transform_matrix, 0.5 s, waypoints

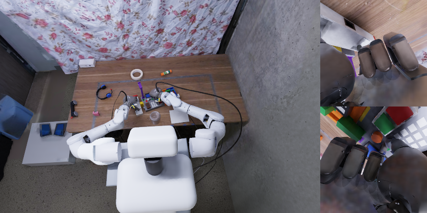R 557 10 33, 10 3 -100, -95 -30 -10, 0, tips -37 -151 228, -39 -159 232, -20 -140 138, -1 -142 133, 16 -149 128. L 507 159 32, 1 0 -100, 96 27 1, 79, tips -95 119 213, -99 215 217, -43 152 124, -25 150 119, -8 162 111. Camera -192 -21 1305, 47 -1 -88, -6 -100 -1
right matrix: 0.302 -0.949 0.095 0.557 -0.953 -0.301 0.025 0.010 0.005 -0.098 -0.995 0.033; gripper: 0.000; thumb: -0.037 -0.151 0.228; index: -0.039 -0.159 0.232; middle: -0.020 -0.140 0.138; ring: -0.001 -0.142 0.133; little: 0.016 -0.149 0.128
left matrix: -0.271 0.962 0.014 0.507 0.963 0.271 -0.004 0.159 -0.008 0.012 -1.000 0.032; gripper: 0.079; thumb: -0.095 0.119 0.213; index: -0.099 0.215 0.217; middle: -0.043 0.152 0.124; ring: -0.025 0.150 0.119; little: -0.008 0.162 0.111

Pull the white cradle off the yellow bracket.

right matrix: 0.283 -0.955 0.083 0.555 -0.959 -0.283 0.019 0.007 0.006 -0.085 -0.996 0.027; thumb: -0.037 -0.151 0.229
left matrix: -0.273 0.962 0.006 0.505 0.962 0.273 -0.004 0.159 -0.005 0.005 -1.000 0.025; gripper: 0.037; thumb: -0.092 0.126 0.214; index: -0.096 0.208 0.218
